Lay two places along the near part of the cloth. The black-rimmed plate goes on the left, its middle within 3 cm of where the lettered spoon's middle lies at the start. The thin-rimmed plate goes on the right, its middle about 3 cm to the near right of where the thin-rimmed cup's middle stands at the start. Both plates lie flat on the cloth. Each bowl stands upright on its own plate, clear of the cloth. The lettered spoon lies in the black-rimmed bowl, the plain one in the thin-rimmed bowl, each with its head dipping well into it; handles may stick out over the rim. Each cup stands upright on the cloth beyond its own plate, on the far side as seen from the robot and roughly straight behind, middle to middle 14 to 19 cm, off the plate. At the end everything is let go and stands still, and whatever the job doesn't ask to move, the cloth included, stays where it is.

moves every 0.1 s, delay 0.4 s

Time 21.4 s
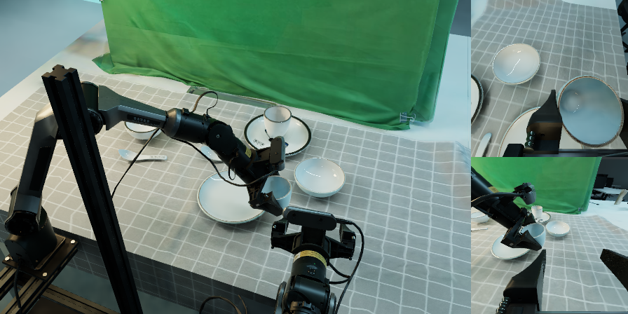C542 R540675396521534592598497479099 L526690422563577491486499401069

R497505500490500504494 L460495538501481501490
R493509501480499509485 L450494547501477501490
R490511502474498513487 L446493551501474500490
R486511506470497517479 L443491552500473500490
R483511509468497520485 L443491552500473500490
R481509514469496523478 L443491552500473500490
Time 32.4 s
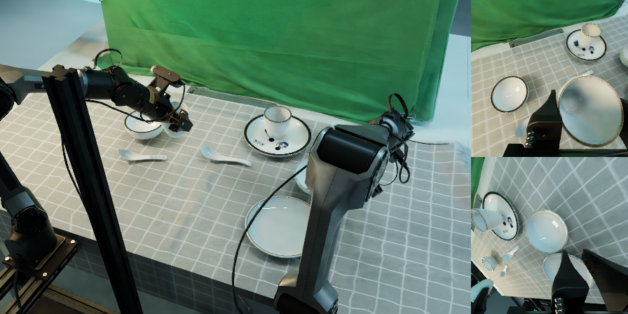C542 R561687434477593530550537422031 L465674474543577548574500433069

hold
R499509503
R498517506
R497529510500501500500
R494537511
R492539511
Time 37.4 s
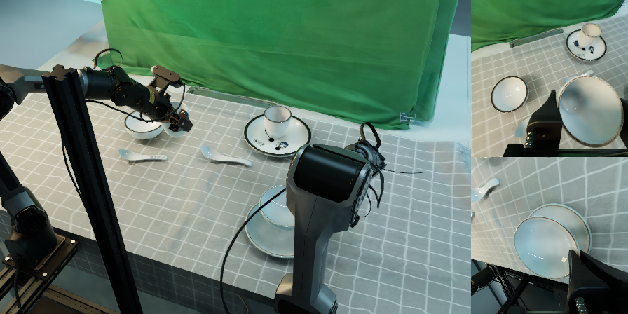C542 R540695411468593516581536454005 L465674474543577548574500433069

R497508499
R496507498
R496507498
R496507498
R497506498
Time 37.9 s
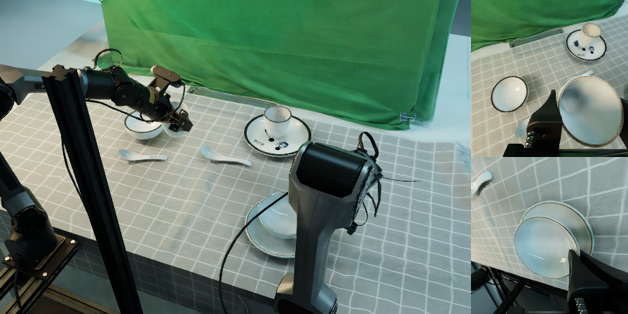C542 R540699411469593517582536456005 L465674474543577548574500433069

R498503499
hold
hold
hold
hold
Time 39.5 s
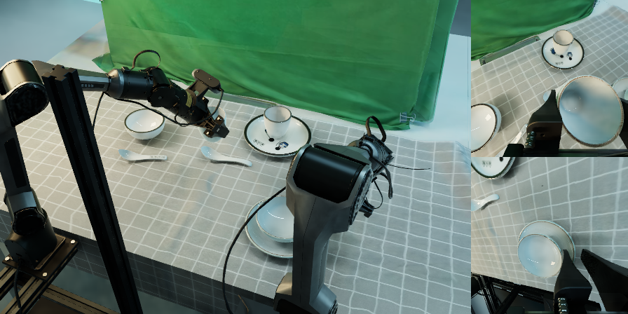C542 R553691418483596525587526457027 L492674469551577539561500421069

R540473532513505483500 L574503475500517500490
R525481520509503489500 L561516478500513500490
R514488511505502493500 L550527480499510500490
R507493506502501496500 L536537484499506500490
R505495504 L529542487499503500490
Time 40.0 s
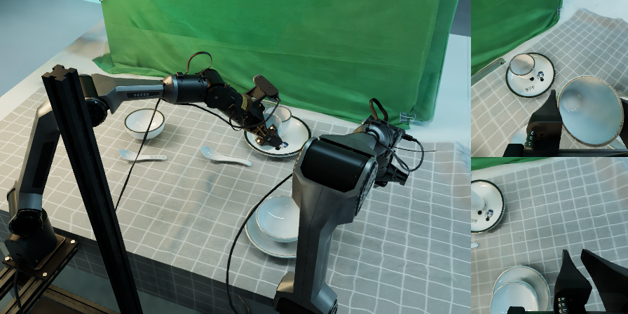C542 R577683433519590540587504450027 L525676462558577527541500409069

R505494504 L520534490
R505494503 L516522492
R504495503 L511511494501501497490
R503497502 L509505496501501496490
R501498501 L507500497501501497490
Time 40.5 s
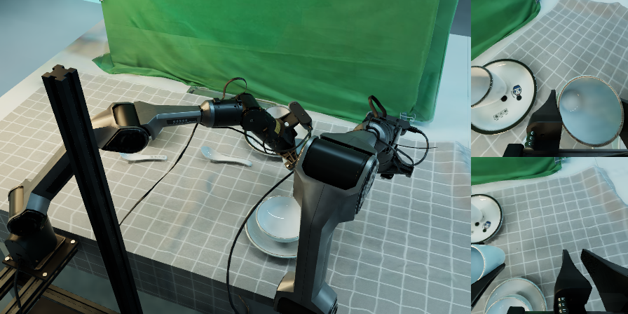C542 R581680437525586544586501449027 L541693457558579520532500405069

L505498496
L503497495
L503494495
L503493495
L503493495
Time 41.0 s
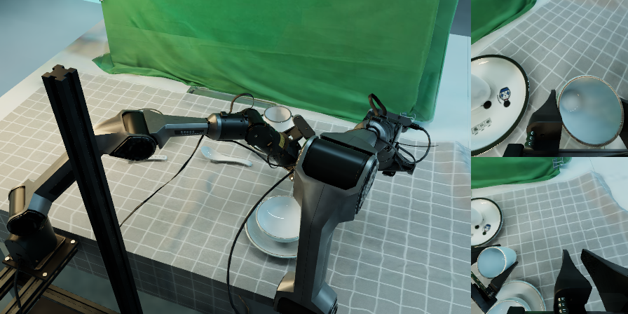C542 R582679437527585545586500449027 L544700456559578520532500405069

L503494496
L502494497
L502494499
L501495500
L501495501
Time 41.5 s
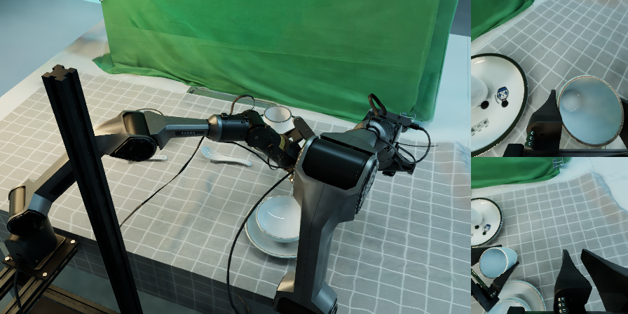C542 R582679437527585545586500449027 L544701456559578519531500405069

L501496501
L501498500
hold
hold
hold
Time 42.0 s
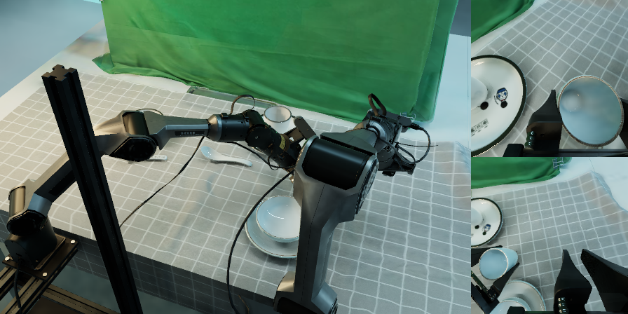C542 R582679437527585545586500449027 L544700455560578519531500405069

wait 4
L496491499500500500531
L492481498500500500531
L487472496500500500523
L483473495
L479483502499498503500
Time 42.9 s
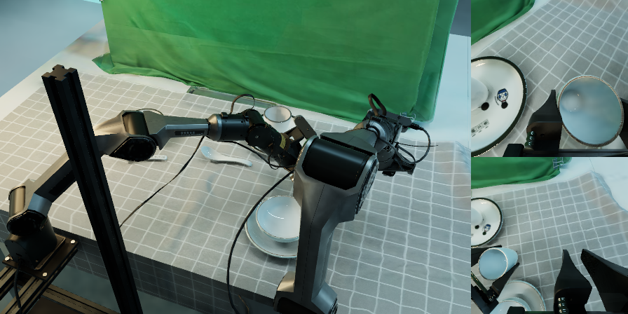C542 R582679437527585545586500449027 L545699455560577519531500405073

L478489511499497503500
L473499533500493501500
L469505551500489500500
L462507567501486497500
L459506572502485496500
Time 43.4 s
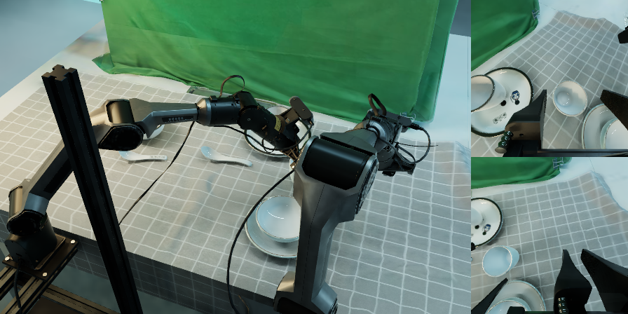C542 R582679437527585545586500449027 L543684454564574521531500405099

L456504569503485495500
L455503564503486495500
L460505550502488496500
L466506539502490497500
L478508523501494499500
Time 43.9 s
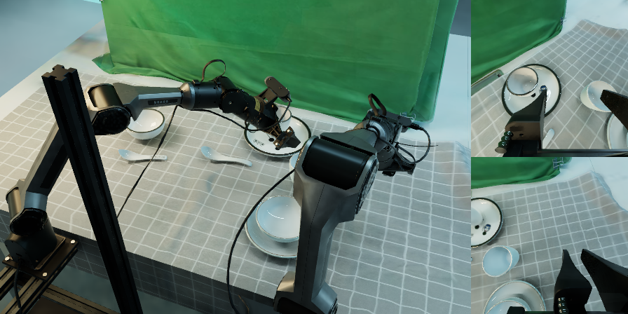C542 R582679437527585545586500449027 L530681475564570532545500411099

L488509510
L493510503
L494510501
L494511501498500503500
L495511501498500503500
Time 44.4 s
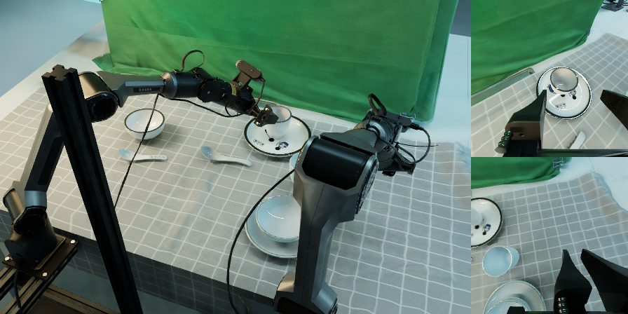C542 R582679437527585545586500449027 L518679493564563544557500418099

L496510501
L496509500
L496508500
L497507500
L499504500
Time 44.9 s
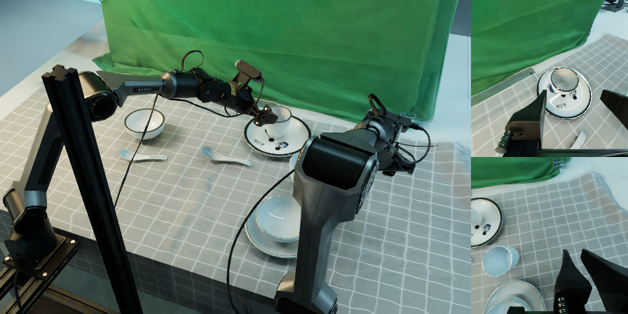C542 R582679437527585545586500449027 L518679493564563544557500418099

L500502501
hold
hold
L501498501
L501497500
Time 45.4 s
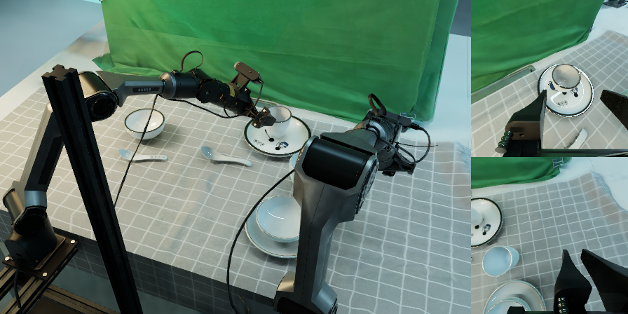C542 R582679437527585545586500449027 L517681493562565543557500418099

L501498500
L501498500
L501498500
L501498500
L501498500
L501498500
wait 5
L507508507501499499500
L514517513
L521525518
L525530520
L524528519
L522526516
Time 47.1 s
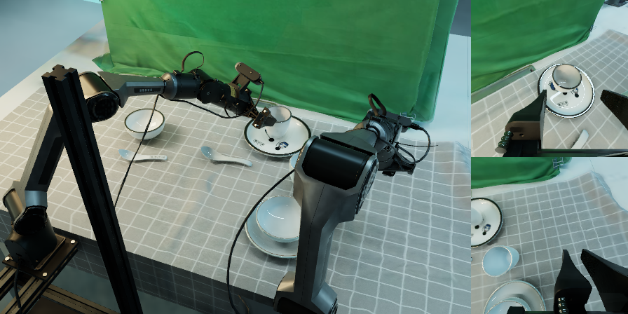C542 R582679437527585545586500449027 L518682494562565544557500418099

L517521512
L513517510
L507511505
L502507502
L500504500
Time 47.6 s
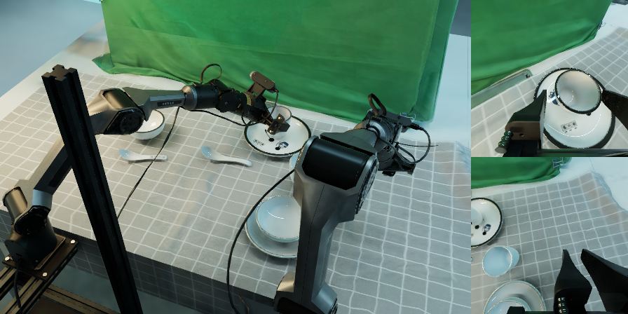C542 R582679437527585545586500449027 L528692501563564544557500418099

L499502500
L499502500
L499503500
L499502500500500500460
L499502500500500500460
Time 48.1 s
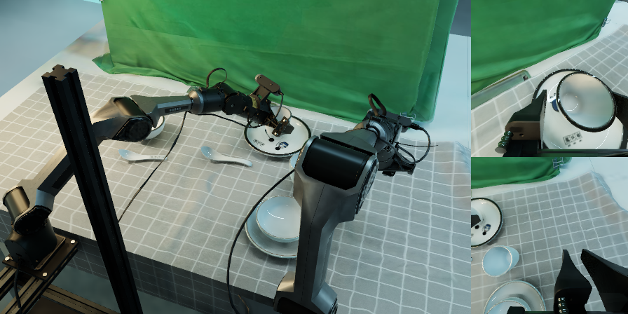C542 R582679437527585545586500449027 L530695503563564544558500418099

L499502500500500500465
L499502500500500500477
L499501500500500500477
L499502500500500500477
L499492500
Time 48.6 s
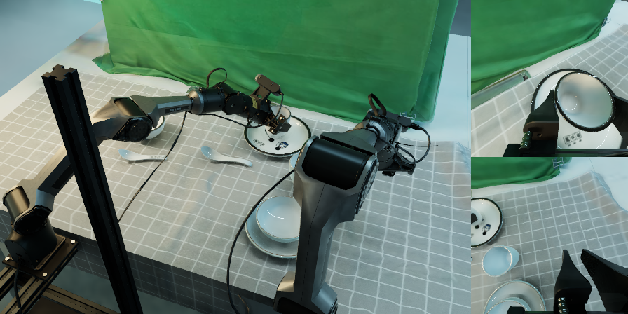C542 R582679437527585545586500449027 L530696503563564544558500418074

L499483499
L499473499
L499464500
L501465501
L502469502502500497490
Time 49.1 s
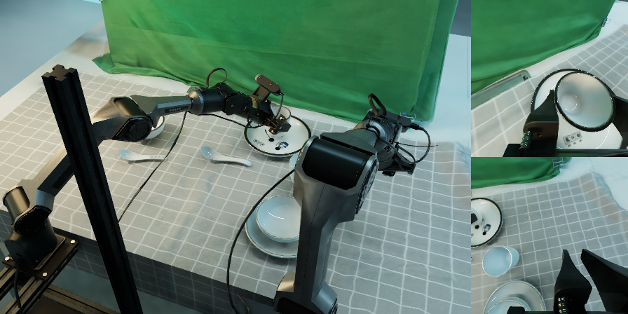C542 R582679437527585545586500449027 L530696503563564544558500418074

L502477502502500497490
L502482501501500497490
L502483501501500497490
L503482502502500497490
L502484502502500498490
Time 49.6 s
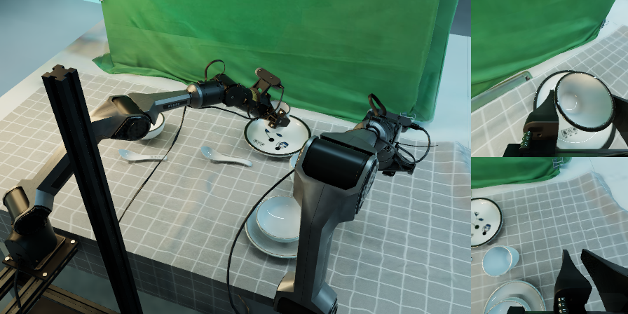C542 R582679437527585545586500449027 L529691503561567543558500418074

L502488501
L501494500
hold
L500502500
hold
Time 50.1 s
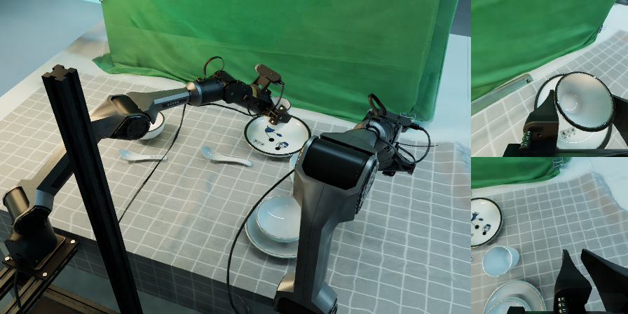C542 R582679437527585545586500449027 L530687503562565544558500418074

L489499502
L477497505500501500490
L458494510501502500490
L445491514501503499490
L439492515
L440493514501503499490
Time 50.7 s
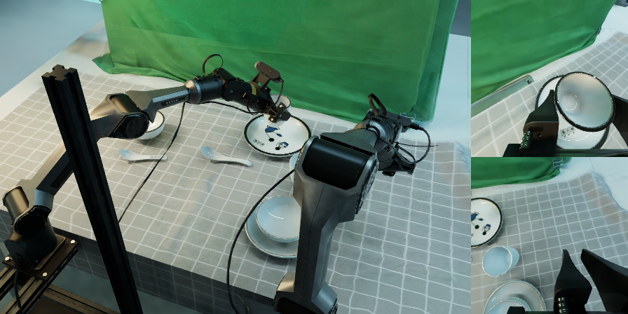C542 R582679437527585545586500449027 L529686503562565544558500418074

L441497512
L442500511500503500490
L437503512499504500490
L431505512499504500490
L428512511499505500490
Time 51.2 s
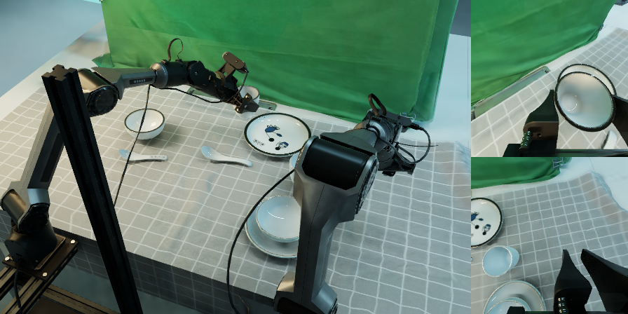C542 R582679437527585545586500449027 L506682508564565541554500416074

L428518510498505500490
L440529507498504500490
L452538504498503499490
L471538499498503499490
L486537496497503499490
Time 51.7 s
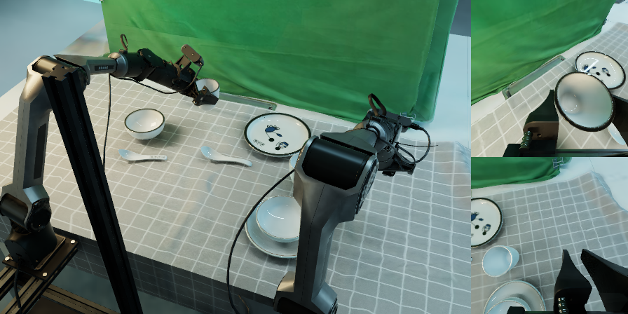C542 R582679437527585545586500449027 L478681515566564539550502413074

L496533494496502499490
L500530493495501498490
L501522493495501498490
L501516493496501498490
L501511493496501498490
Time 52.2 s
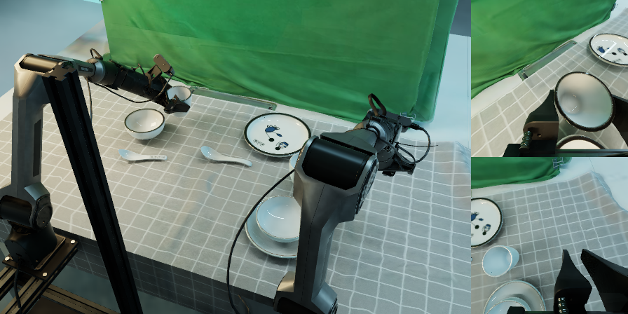C542 R582679437527585545586500449027 L461691519566564539548505412074

L501510493496500498490
L501510493496500499490
L501511492495500499490
L501509494496501499490
L501506495
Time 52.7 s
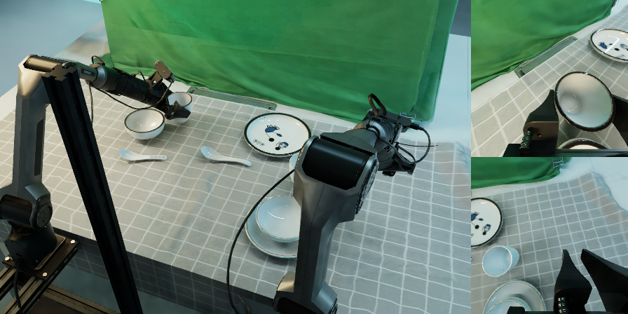C542 R582679437527585545586500449027 L462695519567563539547504412074

L500502497
L500500499
hold
hold
L495490498500500500526
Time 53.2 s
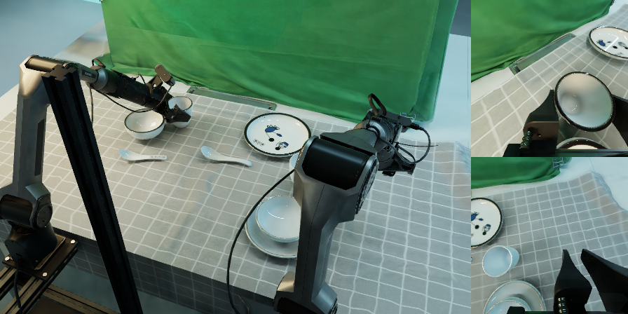C542 R582679437527585545586500449027 L462698517568564536547501412074

L491480496500500500526
L486470493500500500520
L484466490
L493471479499505503500
L502477469497510506500
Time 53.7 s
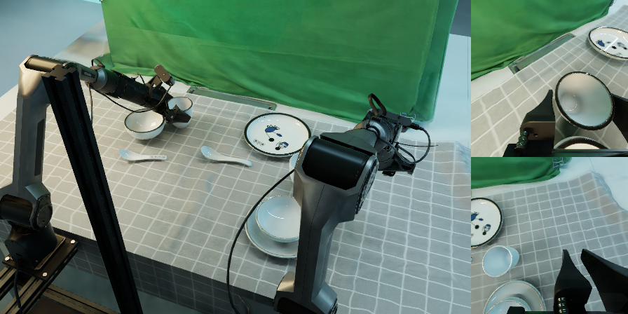C542 R582679437527585545586500449027 L461696517568564536547500412087

L511485450495518512500
L516491434493524517500
L511494434493523521500
L502496441494519522500
L488497456498513525500
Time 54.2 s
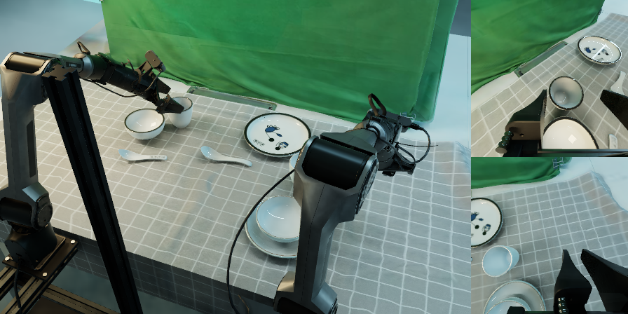C542 R582679437527585545586500449027 L458684511568566531542500409098

L479497466501509528500
L471504473504507532482
L466510476506507535482
L464521482507506536460
L464530486507505536460
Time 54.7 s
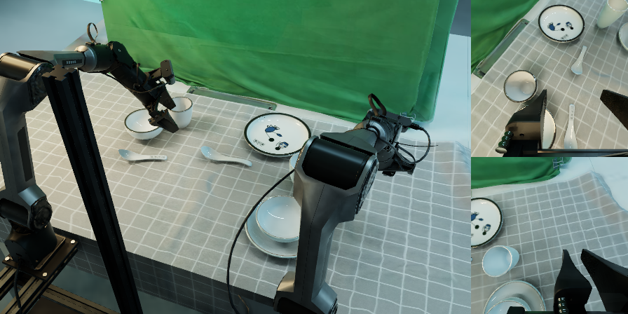C542 R582679437527585545586500449027 L459682486552585507516498401098

L469530493507504530471
L476527498506503524490
L486517501505502514500
L494510502503502507500
L499505502502502503500
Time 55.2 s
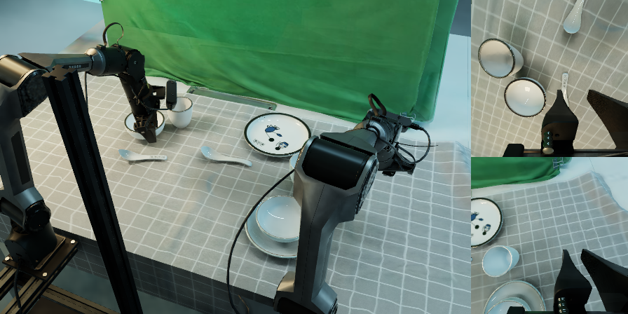C542 R582679437527585545586500449027 L446687477509599509505509400045

L501503502
L502503502
L502503502
L502502502
L501501501
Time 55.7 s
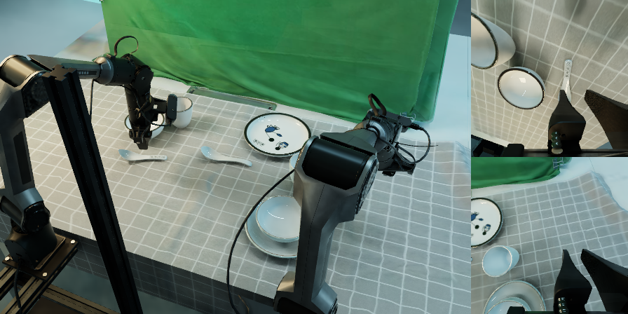C542 R582679437527585545586500449027 L441692476494599513502513401039

hold
hold
hold
L502513504497498504500
L503526507493497508500
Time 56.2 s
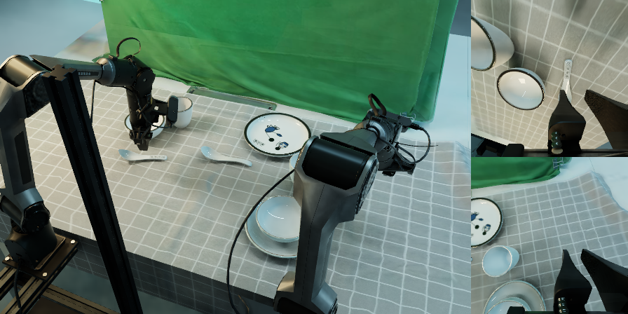C542 R582679437527585545586500449027 L441693476492599513500513401039

L501535507490497510500
L498536505488498511500
L495528503491499508500
L495521502495499504500
L496510502
L498502503
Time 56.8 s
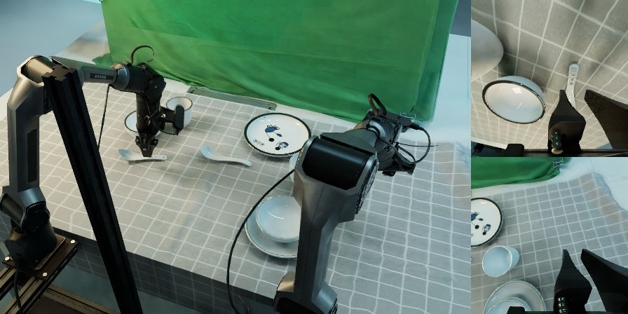C542 R582679437527585545586500449027 L442702478484599506501506400039

L497502502
L497502502
L497502502
L497502502
L497502502500500500461
L497502502500500500461
L497502501499500500476
L498502499499500501484
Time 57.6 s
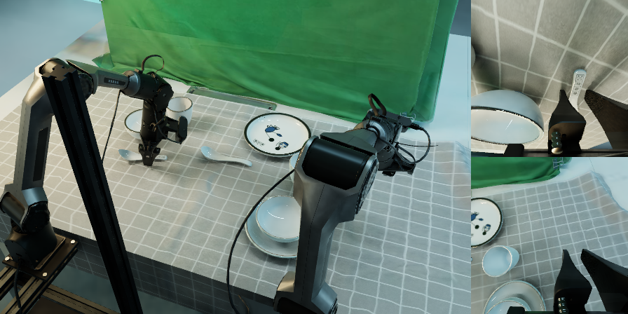C542 R582679437527585545586500449027 L441708478479598500502500400039

L498502499499500501484
L498502500499500501484
L498491500502500499490
L498481500504500497490
L499473500508500494490
L501465501512500492490
L503472502510500493490
L504482502507500496490
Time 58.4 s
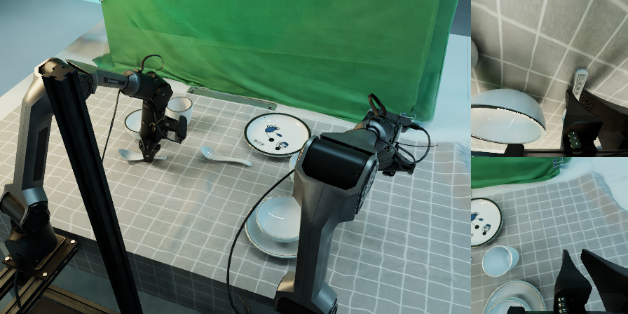C542 R582679437527585545586500449027 L441708478480598500502501400017

L503490501504500498490
L503492500
L503492500
L503491500
L503493500
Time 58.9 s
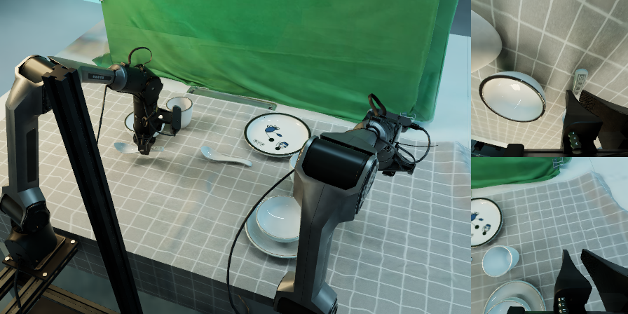C542 R582679437527585545586500449027 L440701478485599508502509400017

L503496500
L502499499
hold
hold
hold
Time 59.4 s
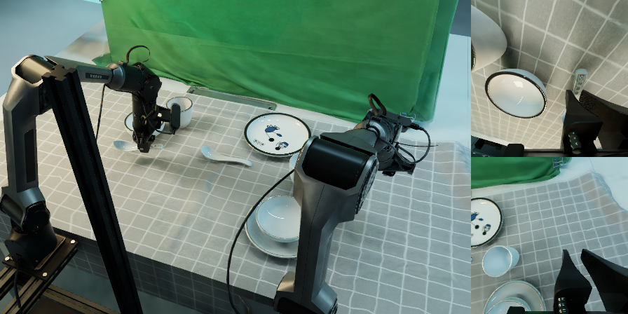C542 R582679437527585545586500449027 L440699479486598510503511401017

hold
L500491505501496497490
L500483510503492494490
L499470518505484489490
L500459526508478485490
L500457531508473482490
L499460533508470481490
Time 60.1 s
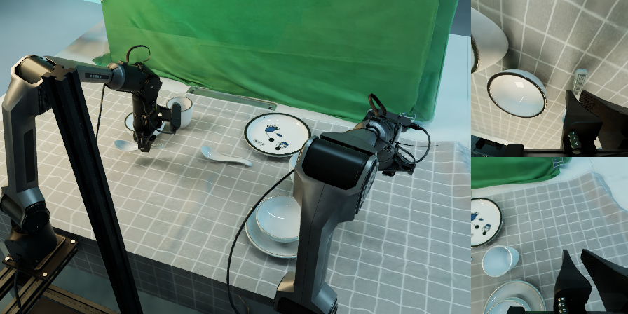C542 R582679437527585545586500449027 L440698479487599511503512401017

L499471533506468481490
L499479533505467481490
L500487534505467481490
L501491536505466481490
L501496537505467481490
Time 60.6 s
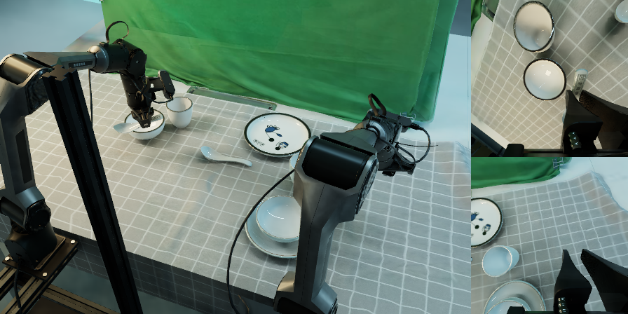C542 R582679437527585545586500449027 L440685489502598521536519409017

L501498537504467481490
L501506535504472483490
L501513534503476486490
L501523529502484490490
L500531525502490493490
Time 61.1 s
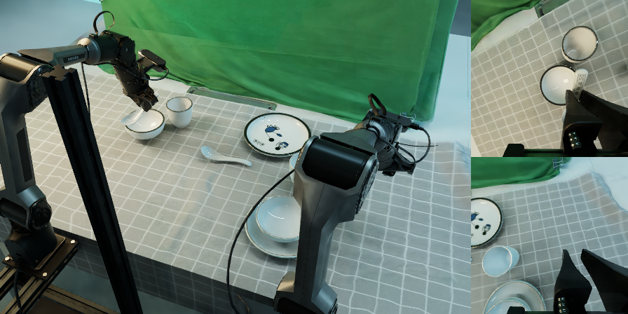C542 R582679437527585545586500449027 L439681501512594531576511436017

L500528518501495496490
L499525511501497498490
L499522506
L499520504
L499514504
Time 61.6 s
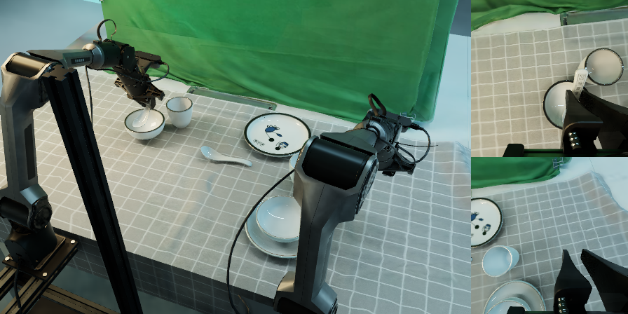C542 R582679437527585545586500449027 L440689511517591538590501457017

L498509503
L498504503
L498503503
L498503503
L498503503
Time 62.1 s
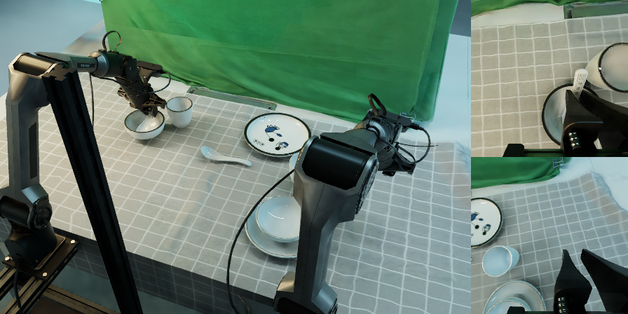C542 R582679437527585545586500449027 L440696513517591538591501458017

L498502503
L499501502
hold
hold
hold
L499490496499500500514
